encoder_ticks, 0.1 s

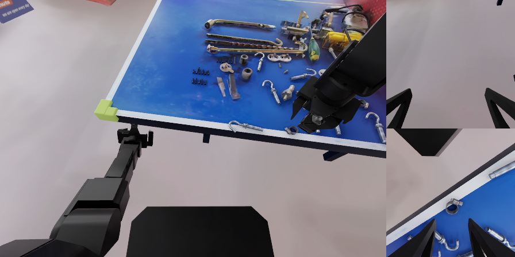R joints -88 52 102 -109 -36 72 38, 441 -241 55, -1 4 -100, 70 72 2, 44. L joints 15 -6 -1 40 -3 2 1, 606 282 -289, 83 11 -55, 1 -98 -18, 99. Torso joints 151. Base. Camera 219 25 407, 50 0 -87, 0 -100 0
1047,2644,3212,806,1639,2867,2486,44,2218,1979,2039,2504,2009,2074,2059,99,151,0,0,2048

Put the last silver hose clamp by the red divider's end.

1043,2642,3236,806,1655,2854,2473,45,2218,1979,2039,2504,2009,2074,2059,99,151,0,0,2048
